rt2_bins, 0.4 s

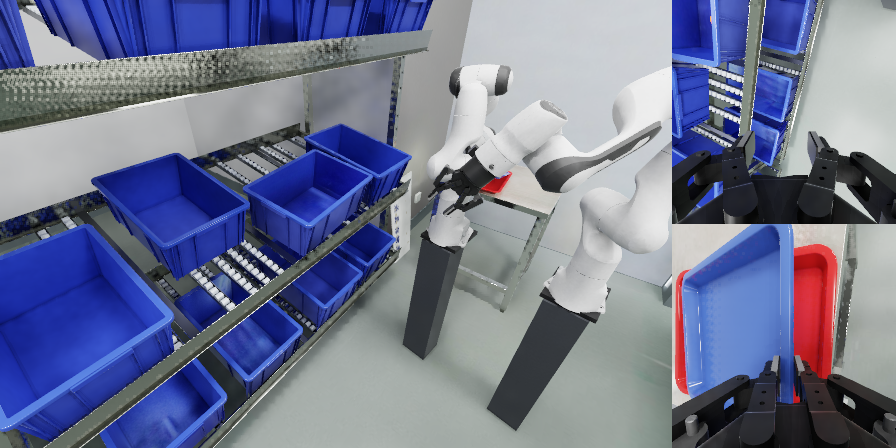R -549 -399 123, -45 10 -89, 89 17 -43, 12. L 401 -114 405, 27 -51 -82, -28 77 -58, 50. Camera 1141 234 850, -58 -60 -56, -72 70 0

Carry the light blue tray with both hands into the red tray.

0 132 129 106 128 128 128 255 128 128 128 128 128 128 105
